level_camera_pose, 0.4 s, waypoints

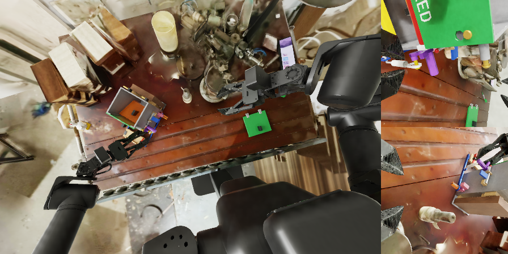R 110 517 100, -66 75 -9, -3 10 99, 51. L -213 600 -35, 69 54 48, 58 -1 -81, 17. Camera 700, -1 100 0, 100 1 0
R528629275434575491497510599051 L447650241569554548558499419017

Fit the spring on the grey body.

R548622288443582497505507600055 L442647238568555548558499419017
